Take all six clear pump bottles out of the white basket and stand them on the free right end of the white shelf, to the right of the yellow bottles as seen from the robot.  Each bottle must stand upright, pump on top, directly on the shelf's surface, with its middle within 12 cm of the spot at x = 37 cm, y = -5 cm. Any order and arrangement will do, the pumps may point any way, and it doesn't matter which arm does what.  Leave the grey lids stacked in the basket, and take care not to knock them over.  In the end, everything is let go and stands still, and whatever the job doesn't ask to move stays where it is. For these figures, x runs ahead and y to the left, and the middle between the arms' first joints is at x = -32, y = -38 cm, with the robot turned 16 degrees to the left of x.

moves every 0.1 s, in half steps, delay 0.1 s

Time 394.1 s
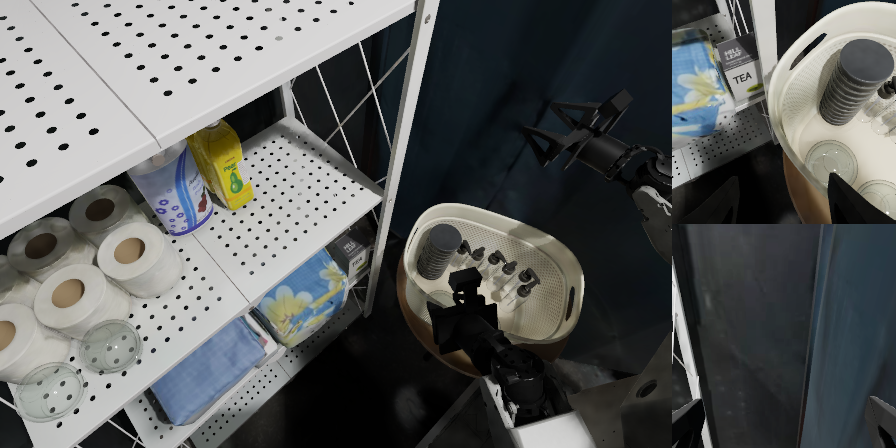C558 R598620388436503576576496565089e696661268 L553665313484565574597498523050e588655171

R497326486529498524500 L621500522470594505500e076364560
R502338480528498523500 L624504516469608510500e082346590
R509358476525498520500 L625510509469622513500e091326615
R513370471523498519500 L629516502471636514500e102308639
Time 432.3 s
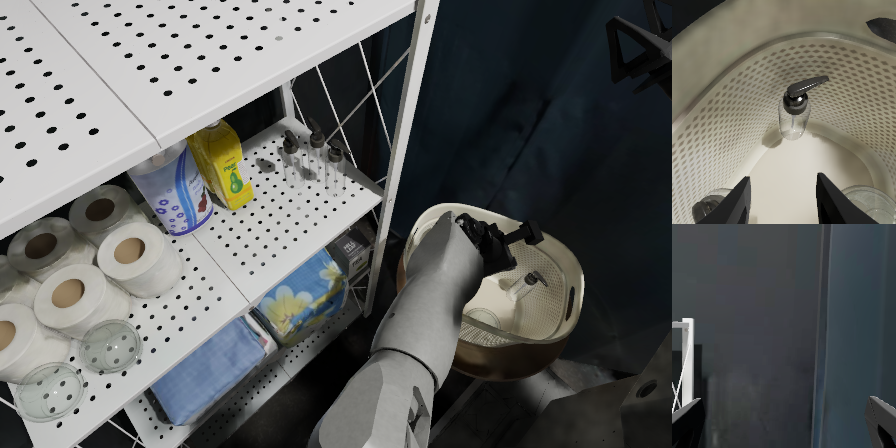C558 R601567379439462569576496565089e684665282 L602691343572569505506500400036e513622248

L530534500500510497500
L514522502500506500500
L506516503e521524498
L508510500500504500500e521526492
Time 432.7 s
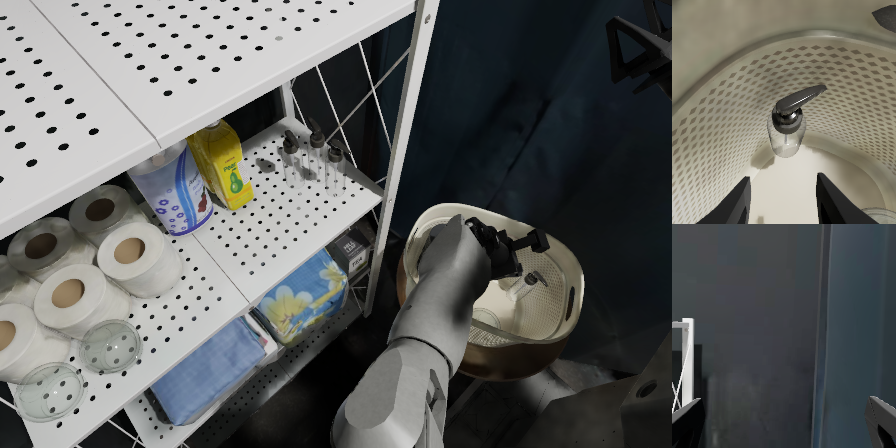C558 R601567379439462569576496565089e684665282 L608697343573569499499500400036e519628252

L514506497
L511508491
L506502497
hold
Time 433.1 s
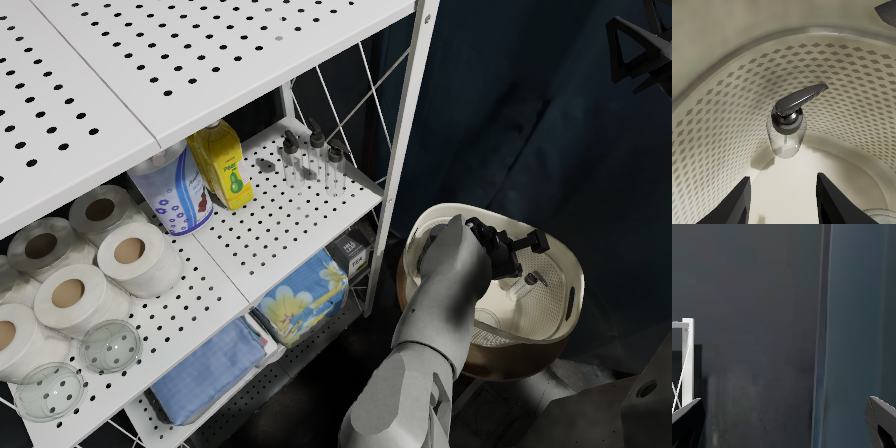C558 R601567379439462569576496565089e684665282 L609698343573568499498500400036e521630252

hold
hold
L515514498500500500514
L530528497500500500514
L547540497500500500508
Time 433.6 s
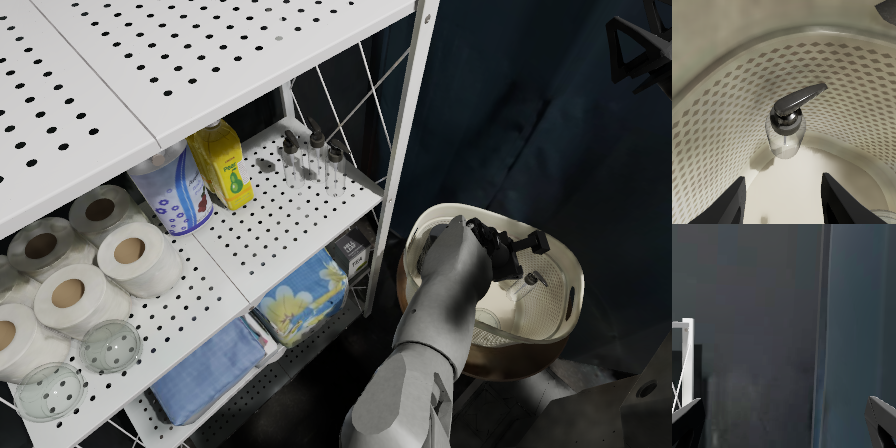C558 R601567379439462569576496565089e684665282 L610699343573569499498500400045e523631252

L561546493
L558542496e551542501
L550536499e549540497
L535526500
